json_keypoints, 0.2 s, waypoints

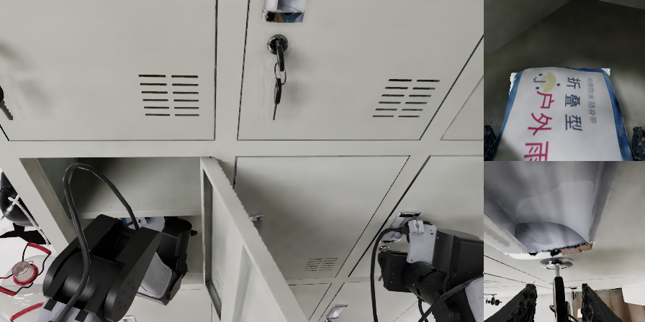R 382 -331 141, 71 1 -70, -8 -99 -10, 32. L 555 196 12, 80 46 -38, 49 -87 -2, 93. Camera 77 36 767, 68 -10 -73, -7 -100 7
{"right": {"points": [296.4, -332.0, 224.9, 384.2, -304.9, 143.5, 380.0, -356.8, 138.4]}, "left": {"points": [458.6, 140.7, 57.4, 582.6, 146.5, 10.8, 527.4, 244.8, 12.6]}}

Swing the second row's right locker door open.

{"right": {"points": [297.1, -331.1, 225.6, 383.6, -313.6, 142.5, 380.7, -348.1, 139.4]}, "left": {"points": [458.6, 140.3, 56.6, 578.5, 153.3, 10.3, 531.6, 236.9, 11.6]}}
